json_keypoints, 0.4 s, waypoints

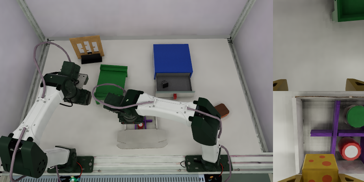R 173 36 107, 20 1 -98, 2 -100 -1, 26. L 250 256 153, 26 -5 -97, -17 -98 0, 47. Camera -168 6 954, 50 0 -87, -1 -100 -1
{"right": {"points": [149.1, 34.9, 225.0, 172.8, 59.2, 107.7, 173.6, 13.5, 107.3]}, "left": {"points": [219.2, 262.4, 269.2, 243.9, 223.3, 153.5, 255.6, 289.6, 153.2]}}

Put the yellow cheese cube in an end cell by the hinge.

{"right": {"points": [151.1, 35.6, 211.4, 173.2, 56.3, 93.6, 173.2, 16.4, 93.3]}, "left": {"points": [218.8, 262.2, 269.6, 243.8, 222.9, 153.9, 255.4, 289.6, 153.5]}}
